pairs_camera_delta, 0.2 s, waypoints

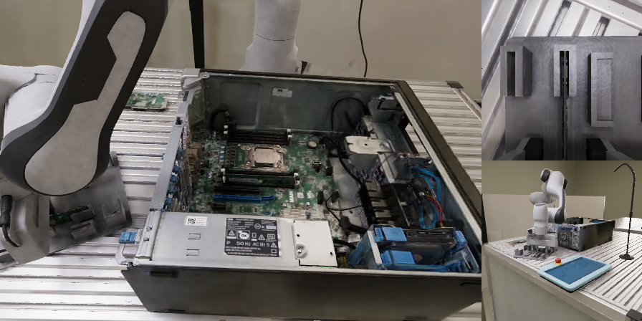R -333 102 499, -5 68 73, -40 -68 61, 32. Camera 478, 5 -68 -73

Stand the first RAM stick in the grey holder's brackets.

position x=+0 y=+0 z=+0 grip=+17
